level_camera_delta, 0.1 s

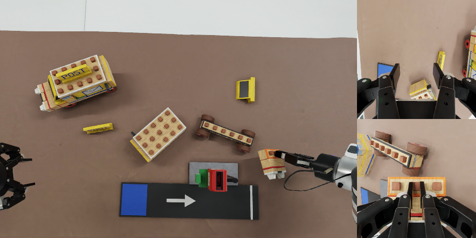R 355 765 1, -64 72 27, 75 66 -1, 13. L -363 599 -44, 5 100 1, -21 0 98, 58. Camera 878, 2 99 15, 100 -2 0

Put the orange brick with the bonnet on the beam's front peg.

R494488500509486490487 L465487486499504506501
